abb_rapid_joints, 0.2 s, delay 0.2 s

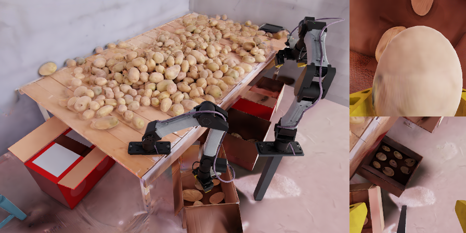R joints -14 77 97 -84 -5 -12, 269 -360 750, 44 -2 -90, -1 -100 2, 94. L joints -98 150 52 6 1 -36, -39 48 215, -1 3 -100, -89 -46 -1, 66. Camera -747 198 1325, 75 -1 -66, -1 -100 0
T_ROB_R: MoveAbsJ [-13.6,77.1,96.7,-84.0,-4.9,-12.2], vmax, fine, tool0;
T_ROB_R: g_MoveTo 94.4;
T_ROB_L: MoveAbsJ [-98.3,150.1,51.8,6.3,0.6,-35.6], vmax, fine, tool0;
T_ROB_L: g_MoveTo 66.3;

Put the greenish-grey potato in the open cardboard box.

T_ROB_L: MoveAbsJ [-99.3,153.7,54.3,8.7,-0.3,-36.2], vmax, fine, tool0;
T_ROB_L: g_MoveTo 24.4;
